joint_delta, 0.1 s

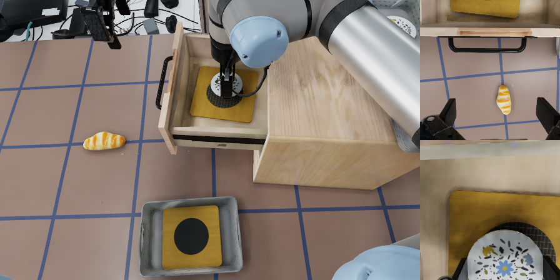R joints 107 -65 74 -99 -91 114, 599 -50 233, 0 0 -100, -100 9 0, 81. L joints -97 -110 -55 -106 90 89, 598 161 424, 0 0 -100, -100 10 0, 88. Camera 175 -26 807, 42 4 -91, -2 -100 -5

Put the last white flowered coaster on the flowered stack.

R493481414603500493495 L500500500500500500501
